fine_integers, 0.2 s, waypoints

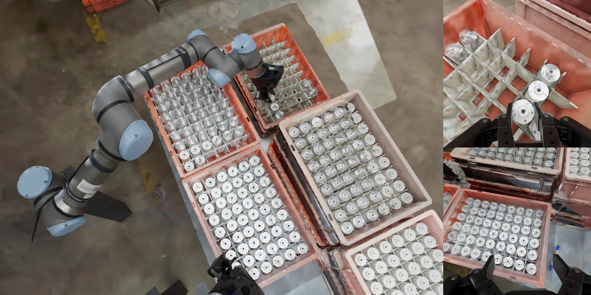R 375 -362 420, 52 2 -85, 0 -100 -2, 88. L 901 58 100, 20 -42 -88, -90 -43 0, 35. Camera 370 -273 1265, 19 24 -95, 78 -63 0
37550,-36177,41995,-30031,18,-8430,8758,90077,5845,10037,23858,-15031,5956,3460

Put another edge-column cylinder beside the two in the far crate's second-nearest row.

37551,-36177,41997,-30031,18,-8430,8760,90026,5785,9637,23751,-15148,5863,91
